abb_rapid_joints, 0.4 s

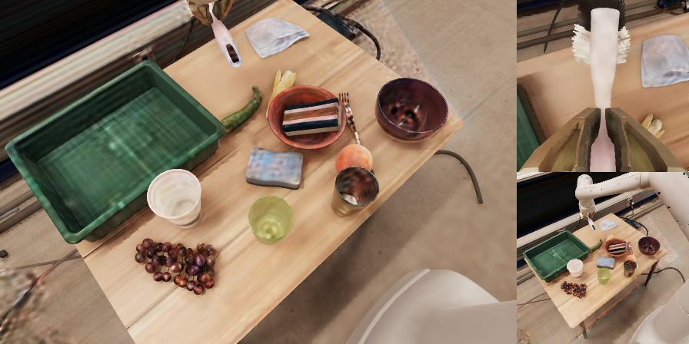R joints 13 51 31 57 -43 77 -115, 768 -56 177, 23 -20 -95, -35 -93 11, 21. Camera 297 271 618, 33 -31 -89, -69 -72 -1
MoveAbsJ [12.9,51.3,30.9,57.0,-43.0,76.9,-114.6], vmax, fine, tool0;
g_MoveTo 20.5;

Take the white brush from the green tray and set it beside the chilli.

MoveAbsJ [12.8,56.0,29.4,57.8,-47.6,73.1,-101.7], vmax, fine, tool0;
g_MoveTo 0.0;
